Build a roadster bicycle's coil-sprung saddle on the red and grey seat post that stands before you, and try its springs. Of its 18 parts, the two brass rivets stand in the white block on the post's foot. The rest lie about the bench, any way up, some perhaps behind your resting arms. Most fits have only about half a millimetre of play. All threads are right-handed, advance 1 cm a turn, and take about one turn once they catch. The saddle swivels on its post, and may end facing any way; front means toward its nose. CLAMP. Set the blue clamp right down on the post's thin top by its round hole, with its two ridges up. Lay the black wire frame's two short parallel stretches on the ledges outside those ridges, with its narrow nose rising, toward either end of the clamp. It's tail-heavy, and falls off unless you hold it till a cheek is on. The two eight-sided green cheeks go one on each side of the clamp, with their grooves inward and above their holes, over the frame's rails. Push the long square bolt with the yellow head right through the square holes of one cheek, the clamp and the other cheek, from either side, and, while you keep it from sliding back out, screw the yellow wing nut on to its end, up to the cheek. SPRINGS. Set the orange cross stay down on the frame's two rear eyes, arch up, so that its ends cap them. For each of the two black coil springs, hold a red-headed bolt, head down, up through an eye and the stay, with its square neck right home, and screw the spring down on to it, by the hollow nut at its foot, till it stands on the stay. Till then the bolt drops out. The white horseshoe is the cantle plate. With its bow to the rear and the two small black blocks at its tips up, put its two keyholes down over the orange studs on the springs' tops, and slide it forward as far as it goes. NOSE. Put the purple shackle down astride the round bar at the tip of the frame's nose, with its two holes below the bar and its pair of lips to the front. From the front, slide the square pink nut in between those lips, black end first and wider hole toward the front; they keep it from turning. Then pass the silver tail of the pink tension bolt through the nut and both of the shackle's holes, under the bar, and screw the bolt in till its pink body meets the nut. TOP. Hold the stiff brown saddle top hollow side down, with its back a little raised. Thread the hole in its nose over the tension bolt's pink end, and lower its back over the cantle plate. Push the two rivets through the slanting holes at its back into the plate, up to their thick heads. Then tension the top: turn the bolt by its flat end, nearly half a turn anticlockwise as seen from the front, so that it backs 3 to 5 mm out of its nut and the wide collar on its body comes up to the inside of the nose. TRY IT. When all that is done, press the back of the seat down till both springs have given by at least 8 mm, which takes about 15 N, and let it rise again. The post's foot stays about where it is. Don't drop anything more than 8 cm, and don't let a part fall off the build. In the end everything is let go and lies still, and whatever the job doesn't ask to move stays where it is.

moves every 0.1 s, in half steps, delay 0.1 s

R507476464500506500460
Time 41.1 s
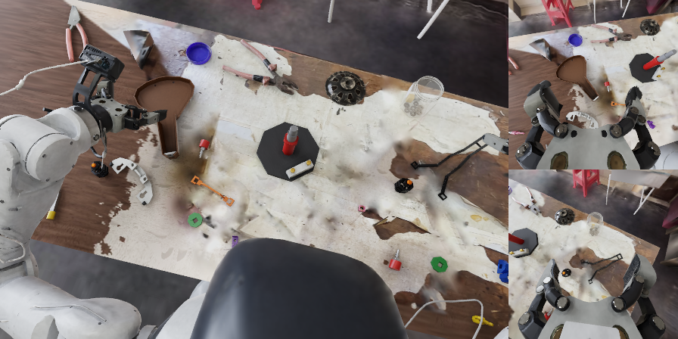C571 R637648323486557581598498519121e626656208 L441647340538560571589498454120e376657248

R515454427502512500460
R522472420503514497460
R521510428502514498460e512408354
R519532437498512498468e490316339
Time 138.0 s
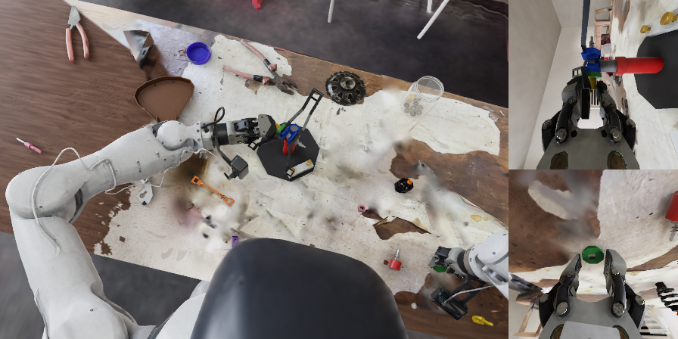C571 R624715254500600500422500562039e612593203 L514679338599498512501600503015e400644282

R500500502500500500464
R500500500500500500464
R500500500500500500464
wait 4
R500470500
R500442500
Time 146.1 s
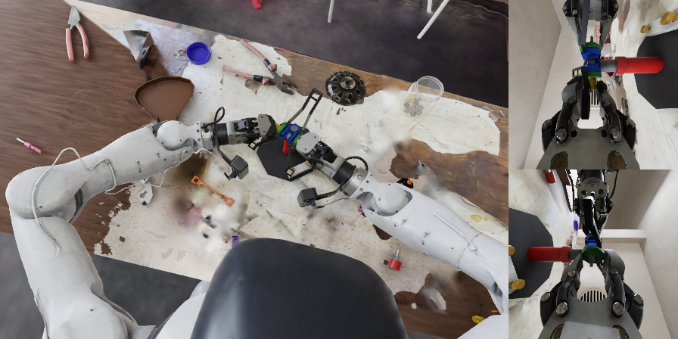C571 R528678328421499562499400497036e615632237 L514679338599498512501600503015e400644282

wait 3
R500500500500500500514
R500500500500500500510
R500500500500500500508
hold
hold
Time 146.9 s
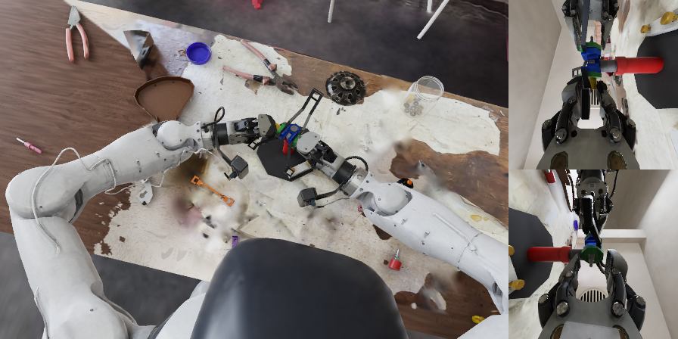C571 R528678328421499562499400497046e615632237 L514679338599498512501600503015e400644282

hold
R512500489
R523500483
R524500480
R514500489
R512500489
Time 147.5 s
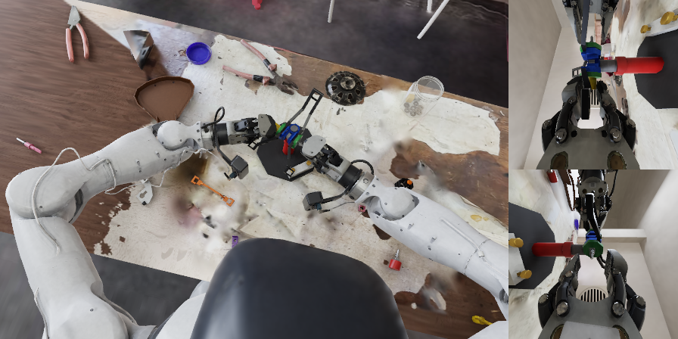C571 R531678325422500562499400498046e617632234 L514679338599498512501600503015e400644282

R512498489
R514498489
R512498487
R512500489e512510481
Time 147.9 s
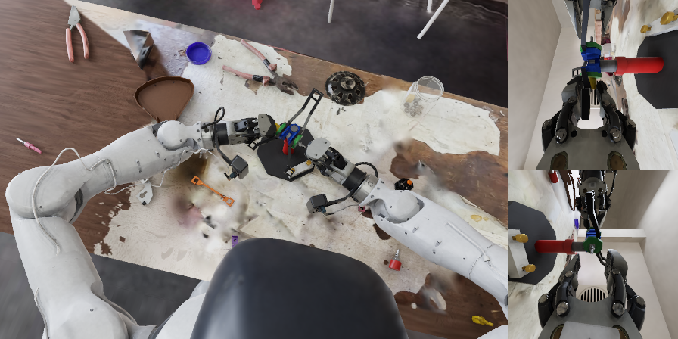C571 R534678324422499562499400497046e619632231 L514679338599498512501600503015e400644282

R510500490e512510481
R509500492
R503500493
hold
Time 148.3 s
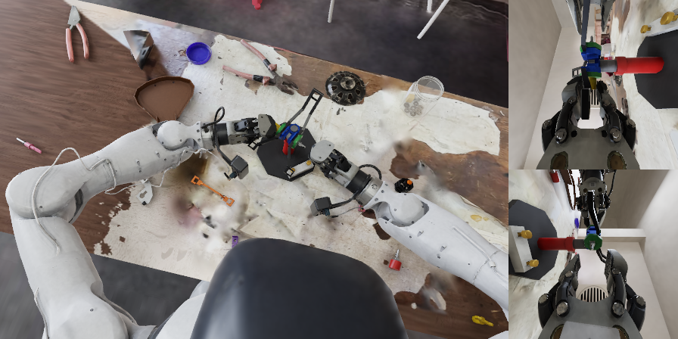C571 R536678322422499562499400497046e621633228 L514679338599498512501600503015e400644282

hold
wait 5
R520504479494500493509
R542508458488500484509
R555504453488500482506
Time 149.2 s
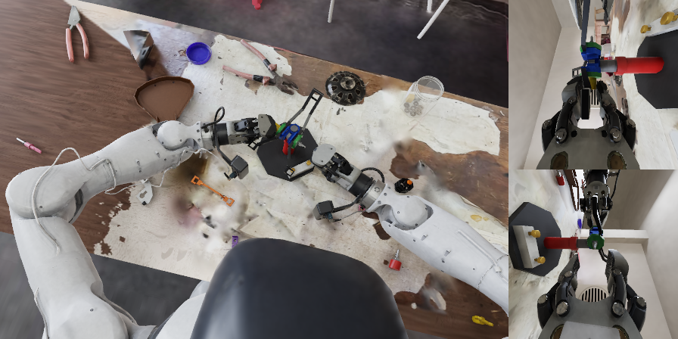C571 R538679319421505561494400501051e622632224 L514679338599498512501600503015e400644282

R553500454490500484500
R553500454490500484500
R553500452490500484500
R553500454490500484500
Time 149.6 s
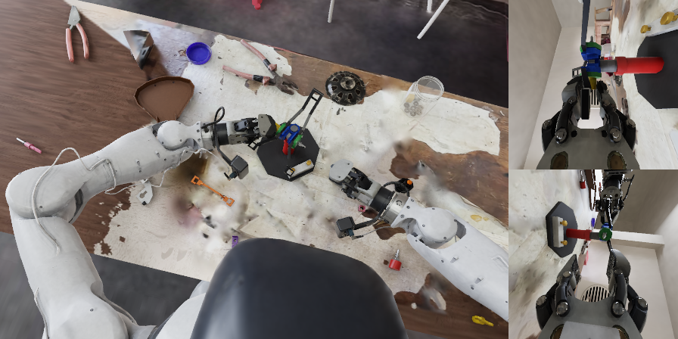C571 R549682308422521559481402510055e627631208 L514679338599498512501600503015e400644282

R553500454488500484500
R554498456490500484500e505546411
R554496456493502485500e498558415
R554496456491502486500
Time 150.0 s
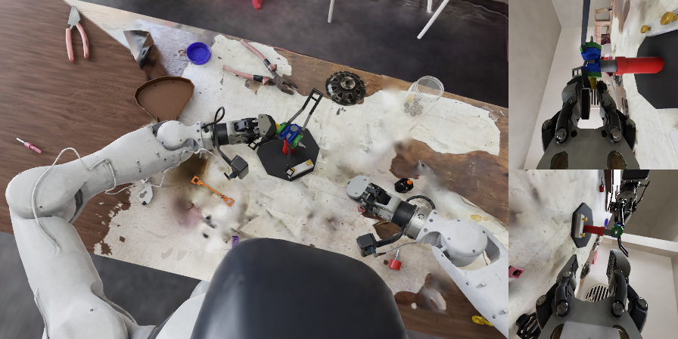C571 R560684298426537556468407519055e629637191 L514679338599498512501600503015e400644282

R552498456491500486500
R552496458493500485500
R554498456490502484500
R552498456490502484500
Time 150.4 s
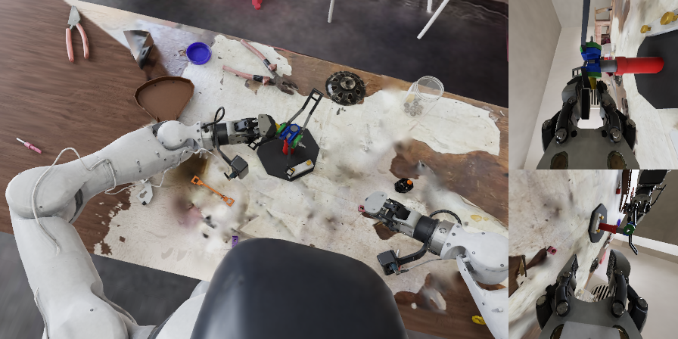C571 R571686287431551551456414527055e626649177 L514679338599498512501600503015e400644282

R552498456492500483500
R554502456490500484500
R553504454488500484500e488506472
R553506454488500482500e490500473
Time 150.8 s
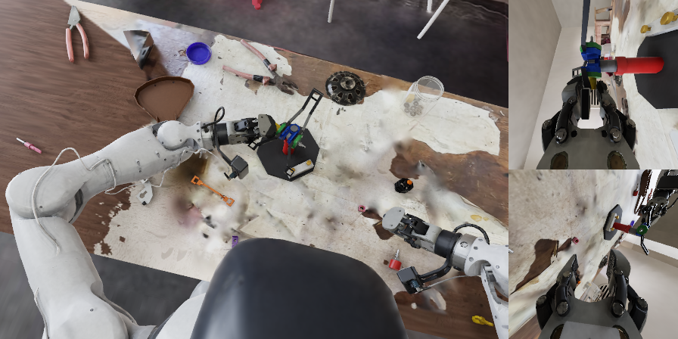C571 R581687277438564546446423534055e623655170 L514679338599498512501600503015e400644282

R555510453488502482500
R555508453488502484500
R555506451488500482500
R555506451488500482500
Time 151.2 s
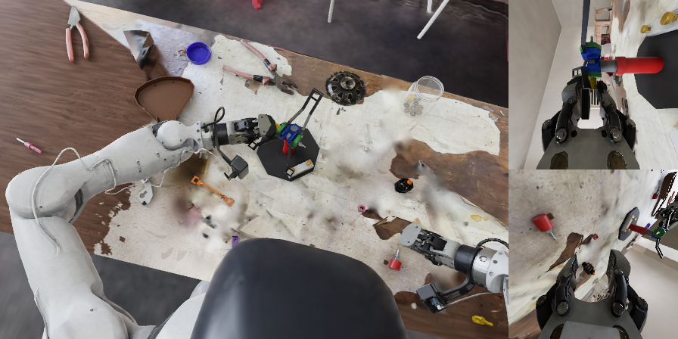C571 R592689267447575539436434540055e621655165 L514679338599498512501600503015e400644282

R553506454488500484500e493476475
R555508453488500482500e494466473
R556512447486500481500
R554510447486500483500
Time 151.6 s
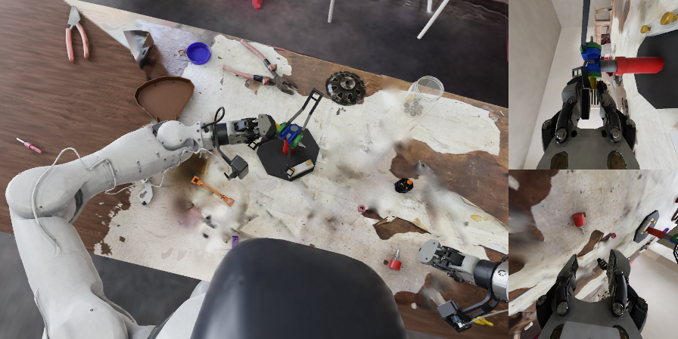C571 R603690257457585531428447545055e619652160 L514679338599498512501600503015e400644282

R555508451488502484500
R555508451488502482500e490450473
R556510447486500481500
R556512447486500483500
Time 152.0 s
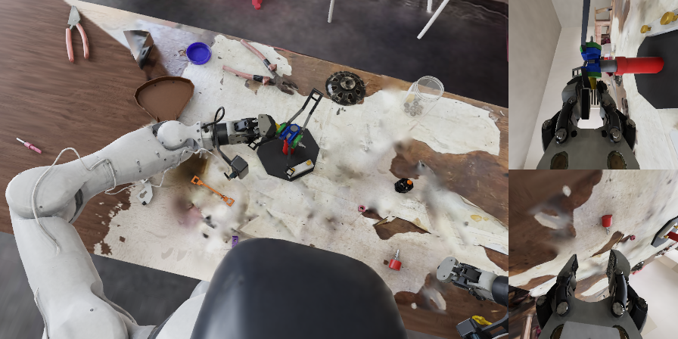C571 R614692246469592524422461549055e617646156 L514679338599498512501600503015e400644282

R556512447486500483500
R556510447486500483500
R554508447486500483500
R554508447486500481500
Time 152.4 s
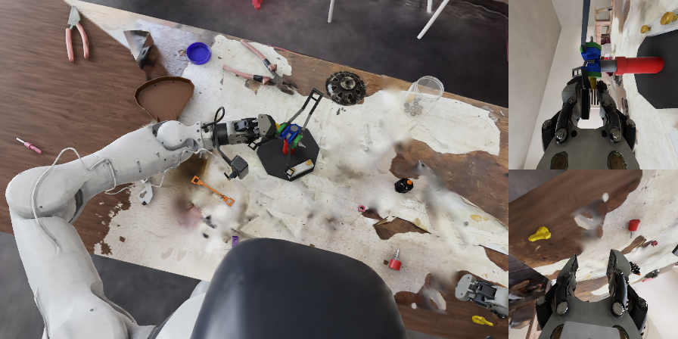C571 R625694236481597515417476551055e615638152 L514679338599498512501600503015e400644282

R549508451486500483500e485452489
R532506469492500490500e489454494
R527506474492500491500
R527504474492500491500
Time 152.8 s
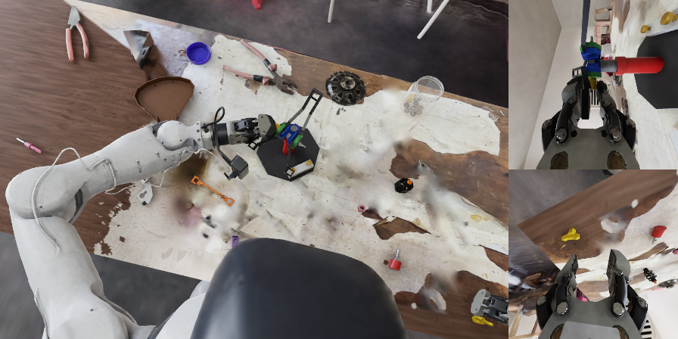C571 R634695227492599506415490552055e612629149 L514679338599498512501600503015e400644282

R526502476494500493500e489462498
R521502481497500495500e490452500
R521504481494502493500
R515502484495500495500
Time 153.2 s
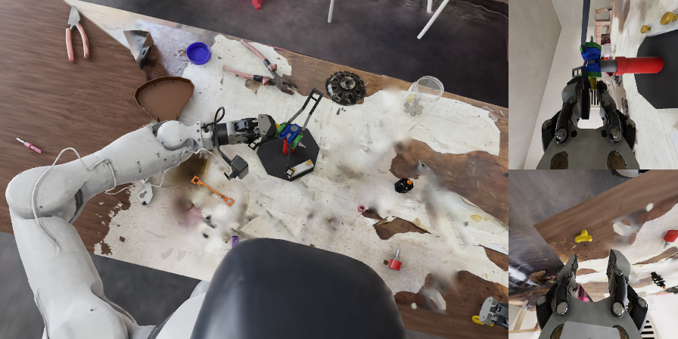C571 R638696224496600503415495552055e611623149 L514679338599498512501600503015e400644282

R514500489
R512500491497500497500e491456508
R512502489e490446512
R513502485495500495500
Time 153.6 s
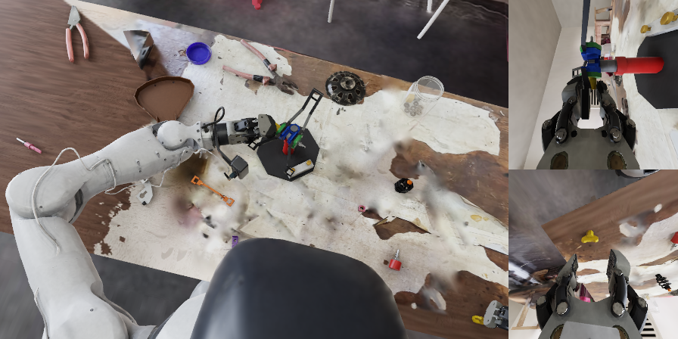C571 R640696222498600502415498552055e610619150 L514679338599498512501600503015e400644282

R509502492
Re497488503
Re497488503
hold
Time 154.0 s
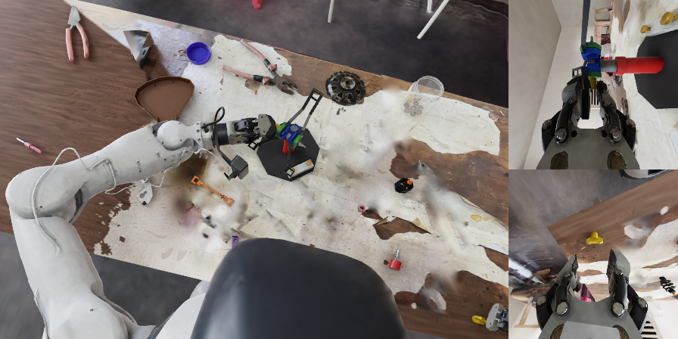C571 R641697220500600500415500553055e609615151 L514679338599498512501600503015e400644282

hold
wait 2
R497516503504494499500
R495534503506488499500
R496540499504494499500e499476513
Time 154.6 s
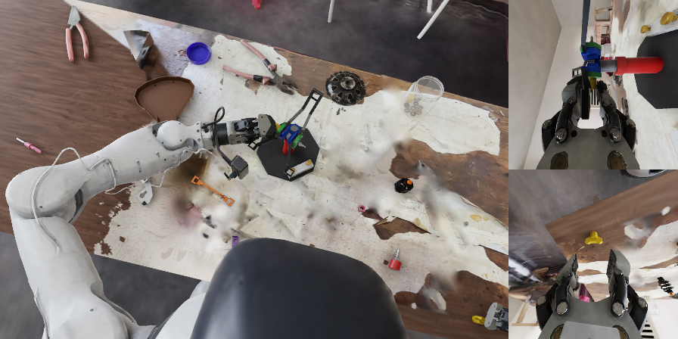C571 R641699221501600502413500550055e609614151 L514679338599498512501600503015e400644282

R498534498e500470520
R500530490
R499524494
R500516498
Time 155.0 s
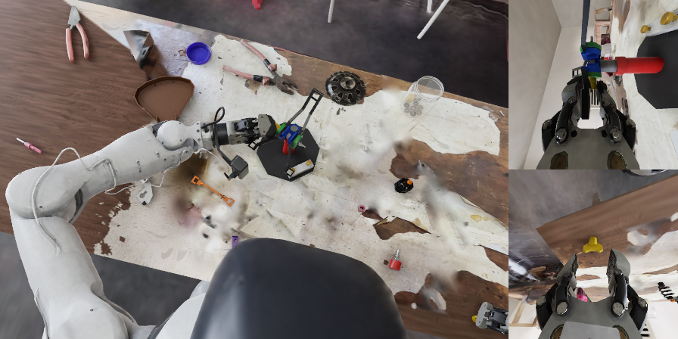C571 R641705221501600504412499548055e609611153 L514679338599498512501600503015e400644282

R500514498e503484516
R502516498e504480520
R501516494
R502514498
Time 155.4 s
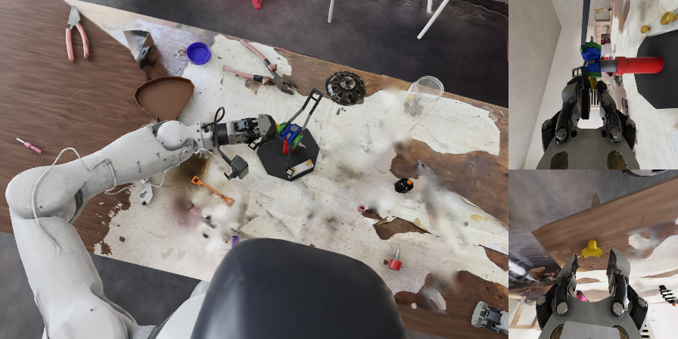C571 R641708221501600504412499548055e609609156 L514679338599498512501600503015e400644282

R502512498
R502506498498500500460e503490512
R502502498498500500460e500488510
R503500497498500500460
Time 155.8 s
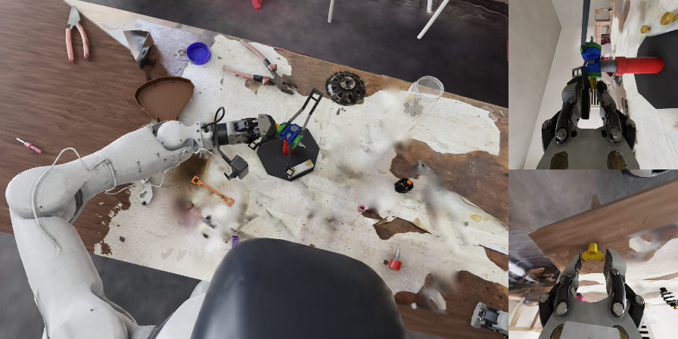C571 R640710221501600503412499548040e610608157 L514679338599498512501600503015e400644282

R504500499500500500462
R502500500500500500463
R502500500500500500463
R502500500
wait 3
R500472500
R500444500
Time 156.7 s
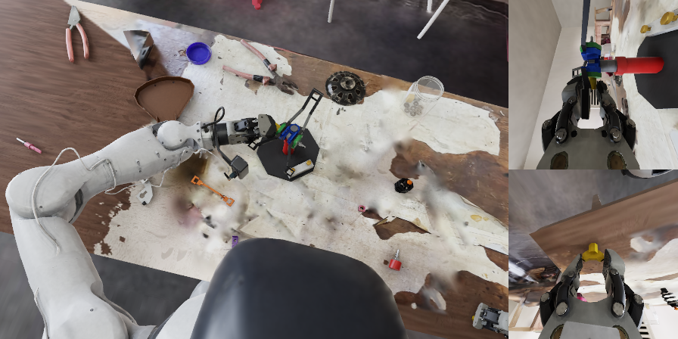C571 R641709221500600503412499548038e610607157 L514679338599498512501600503015e400644282

R487432517506498501490
R472438531513496505490e474480485
R456460544518494508490e483488487
R453480549520492508490
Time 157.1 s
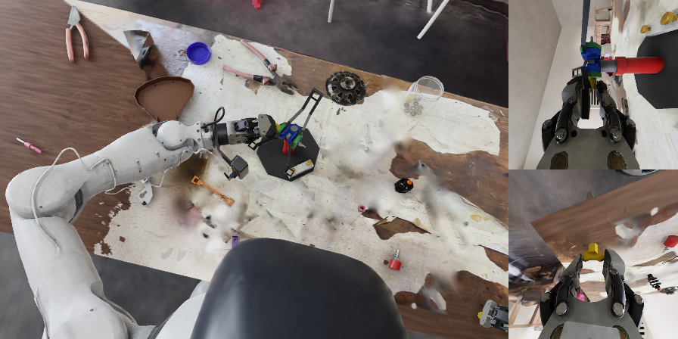C571 R637697225497600509412493546038e606605154 L514679338599498512501600503015e400644282

R446490553521492510490
R466494532514496507490
R466494532514494507490
R454492545519494510490
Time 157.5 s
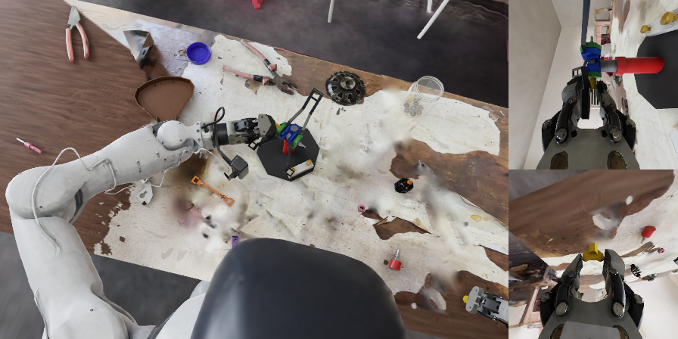C571 R629695233491597520410483541038e605606152 L514679338599498512501600503015e400644282

R444490553521492512490
R464494530514494507490
R466494530514494507490
R454492543518494508490
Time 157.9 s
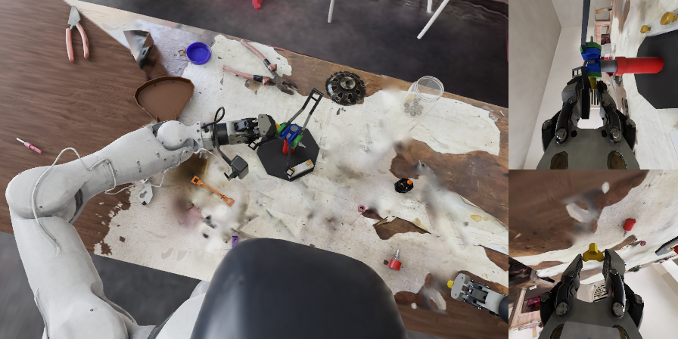C571 R620694241484594531410473535038e606609151 L514679338599498512501600503015e400644282

R444490553521492512490e509510502
R464494532512494508490e505502505
R466496530512494508490
R452492543519494510490
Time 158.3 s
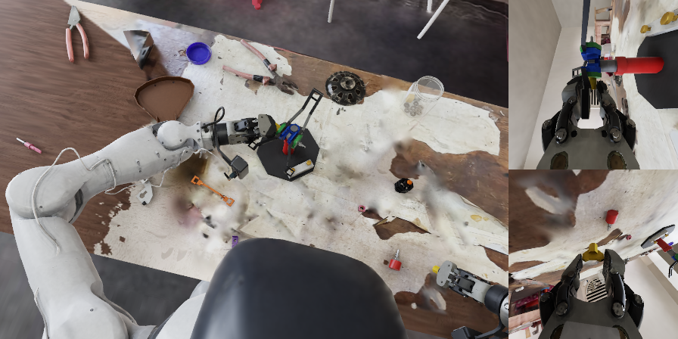C571 R612692249477588541411464527038e607611152 L514679338599498512501600503015e400644282

R443490549521492512490
R464494530512494508490
R464494530512494508490
R454490545519494510490
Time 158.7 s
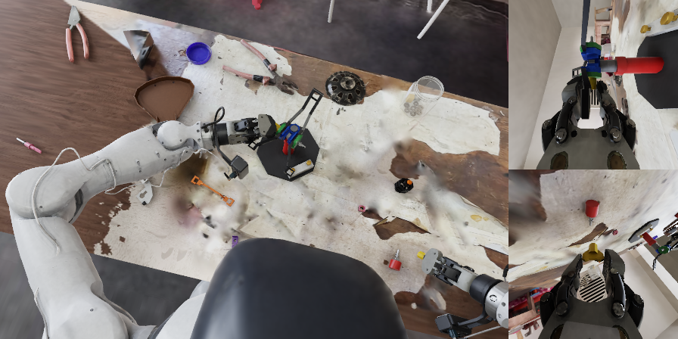C571 R604691257469581550412455519038e610614153 L514679338599498512501600503015e400644282

R442490551521492514490
R464494530512494508490
R463494528512494508490
R454490543519494510490
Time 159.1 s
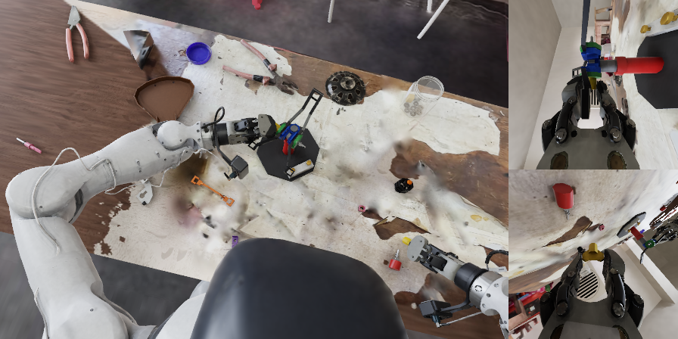C571 R596689266462572557415448510038e613618155 L514679338599498512501600503015e400644282

R443490549519492514490
R463494528512494508490
R464494530512494508490
R454490543517492511490
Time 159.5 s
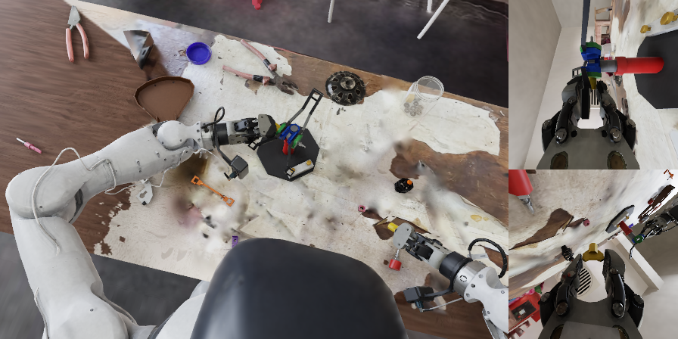C571 R587687273455563563419442500038e617622159 L514679338599498512501600503015e400644282

R443490549519490514490
R467494529512494508490
R466496530512494508490
R456492544517494511490
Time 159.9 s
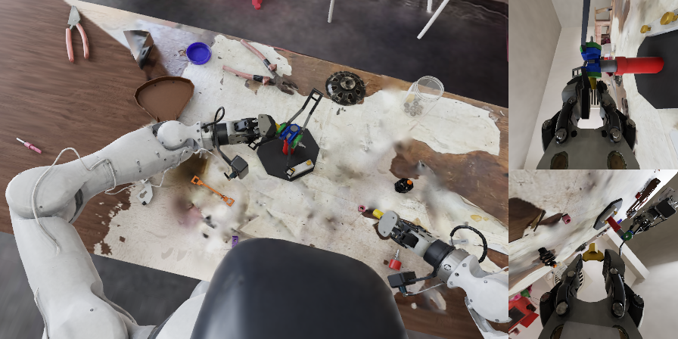C571 R579686282447552567423437489038e622628165 L514679338599498512501600503015e400644282

R445492549517490515490
R467496528510494508490
R467496529512496508490
R456492542517494511490
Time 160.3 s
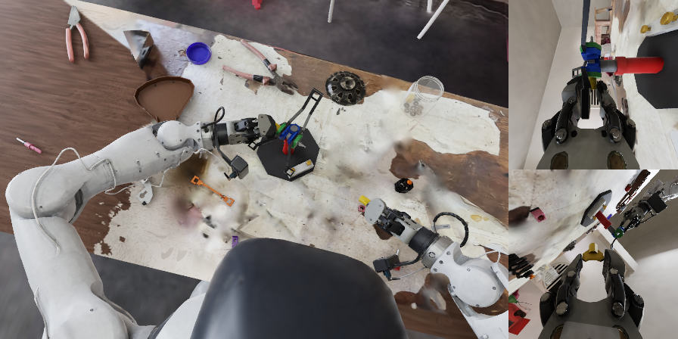C571 R570684290441540570429433478038e625635173 L514679338599498512501600503015e400644282

R443492547517490515490
R466496530510494510490
R467496529510492508490
R458492542515490511490
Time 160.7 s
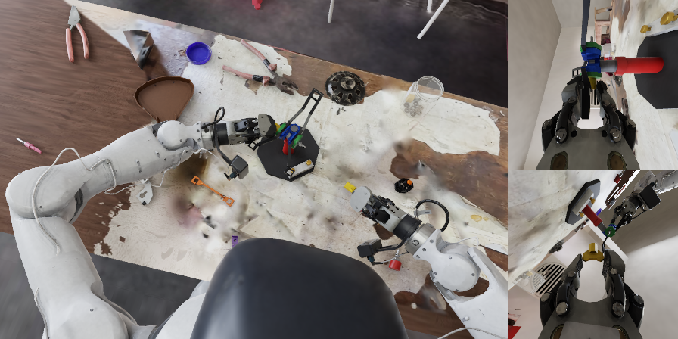C571 R562682297435528570436431468038e628642182 L514679338599498512501600503015e400644282

R447490550517490515490
R468496531510494510490
R466496530510494508490
R459494539515492511490
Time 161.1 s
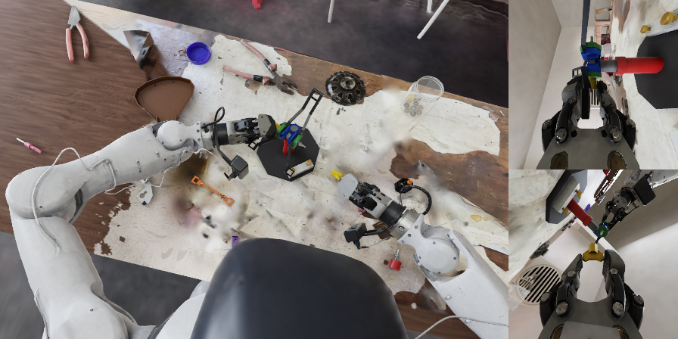C571 R554681305429516568443430457038e628651192 L514679338599498512501600503015e400644282

R454492541515490513490
R468498533510492508490
R473498526505496505490
R476498522505498503490
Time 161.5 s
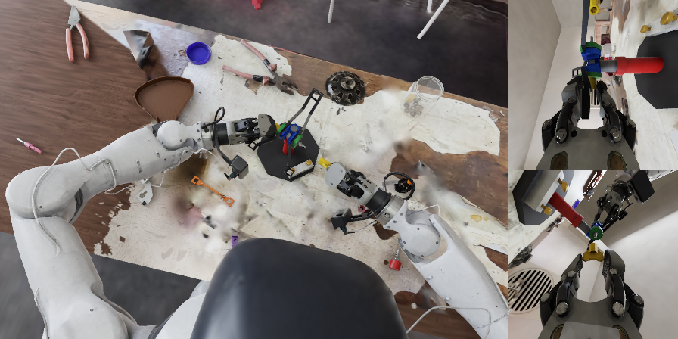C571 R546680312424505565451430448038e626658201 L514679338599498512501600503015e400644282

R478494519505496503490
R483496516
R486498513503498503490
R488498511
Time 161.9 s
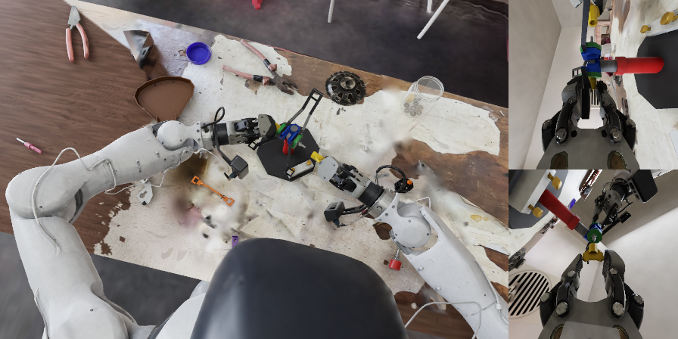C571 R542679316423502564453431445038e625662206 L514679338599498512501600503015e400644282

R490500510
R490498508502500502490
R490498510
R493498506
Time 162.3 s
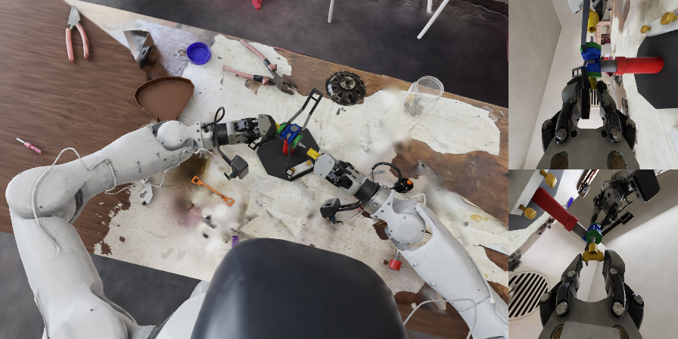C571 R540679318423500563455431444038e624663208 L514679338599498512501600503015e400644282

hold
hold
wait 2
R497500505502498502490
R493500508503498503490
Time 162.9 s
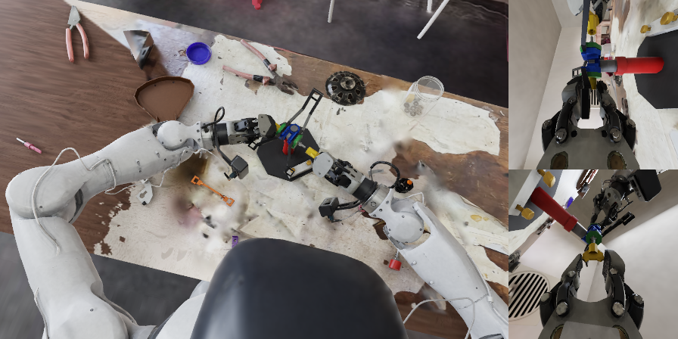C571 R539679318422499563455431443038e623664209 L514679338599498512501600503015e400644282

R495502507
R498502500
hold
hold
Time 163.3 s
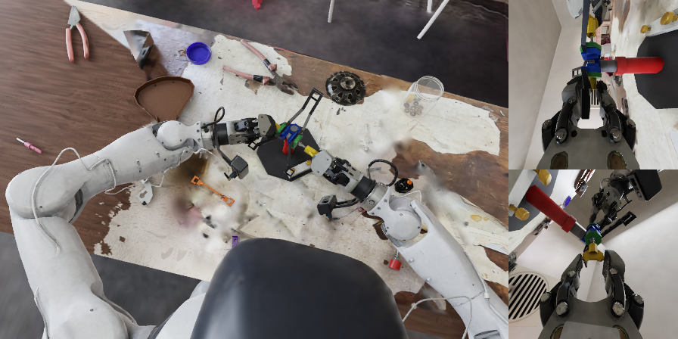C571 R538678319422497563456431442038e623665211 L514679338599498512501600503015e400644282

R497502503
R491502508
R488500511
R488498511
R490500508
R490500508
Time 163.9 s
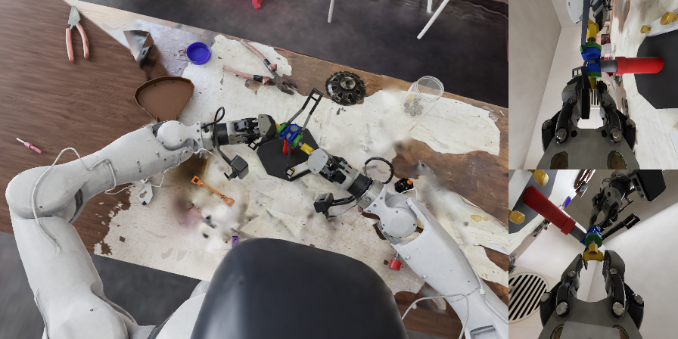C571 R536679321422497563456431443038e622666213 L514679338599498512501600503015e400644282

R493500506
R497498503
R500500500
hold
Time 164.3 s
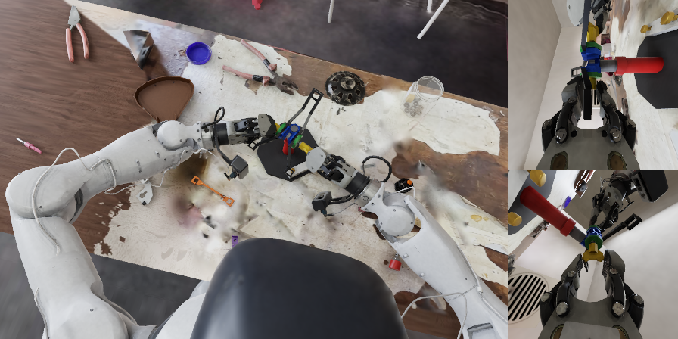C571 R535679322422497563456431443038e621666214 L514679338599498512501600503015e400644282

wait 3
R498498502
R498500502467500526490
R498500502434498553490
R498500500425498561490
R498500500425498561490
R498500500423498562490
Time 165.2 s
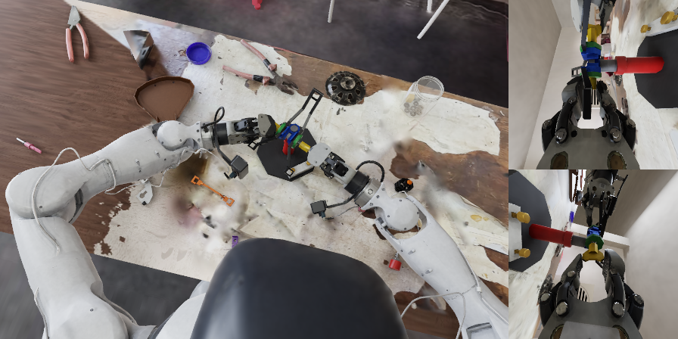C571 R535679322422498563488402482038e621667214 L514679338599498512501600503015e400644282

R498500500423498562490
R500498500425498561490
R500500500425498561490
R498500500425498561490
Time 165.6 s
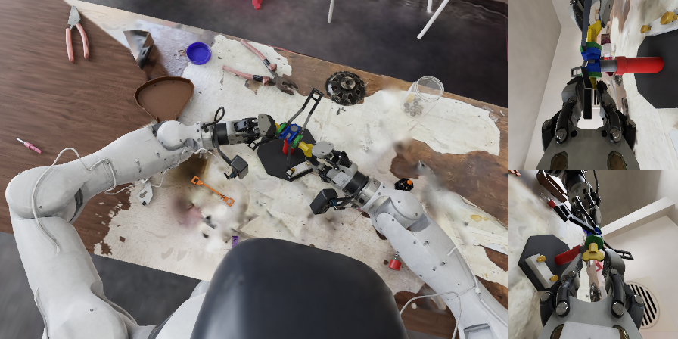C571 R535678322422498563533414539038e620669213 L514679338599498512501600503015e400644282

R498500500425498559490
R498500498425498559490
R500500498423498562490
R500500498423498562490
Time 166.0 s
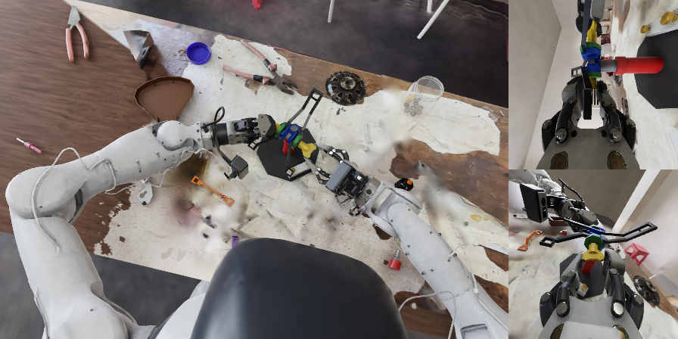C571 R535678323422499563560471574038e620670213 L514679338599498512501600503015e400644282

R498500500425498559490
R498500500425498559490
R498498500425498561490
R500500498459498536490
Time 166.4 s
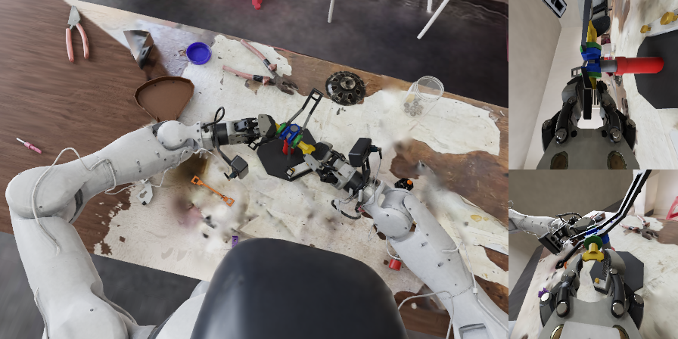C571 R535678323422499562556543571038e619671213 L514679338599498512501600503015e400644282

R500500498491500508490
hold
hold
hold
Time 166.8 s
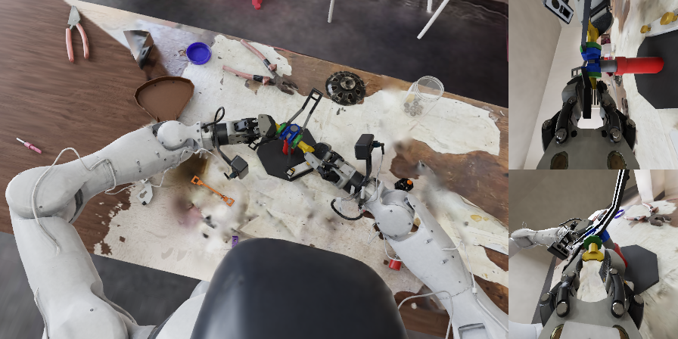C571 R535678323422498562551556565038e619672213 L514679338599498512501600503015e400644282

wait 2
R500500500
R500500500467498526490
R498500500435498551490
R498500502427498559490
R498500502427498559490
